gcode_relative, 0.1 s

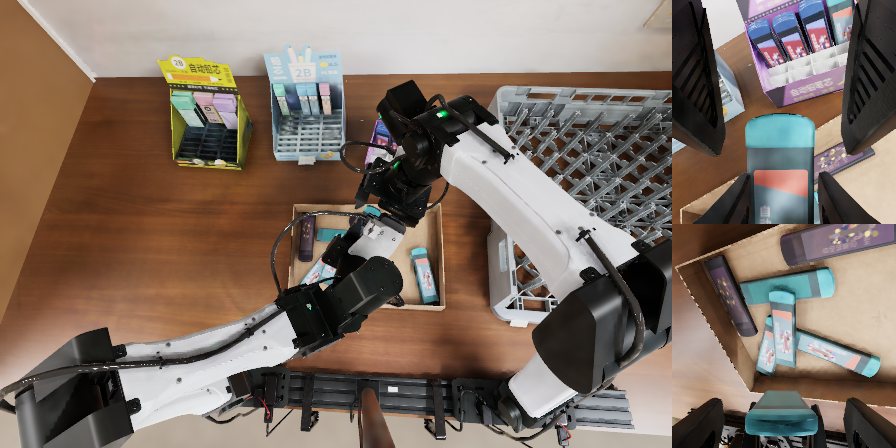R 298 -3 170, -6 40 -91, -32 -88 -36, 60. L 271 14 157, 89 -15 -42, -32 -87 -37, 30. Camera 40 10 750, 37 9 -93, 5 -100 -7

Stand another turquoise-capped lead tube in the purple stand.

T1 G91 G1 X0.0 Y0.0 Z0.0 A0.0 B0.0 C0.0 S21.6
T2 G91 G1 X0.0 Y0.0 Z0.0 A0.0 B0.0 C0.0 S18.9
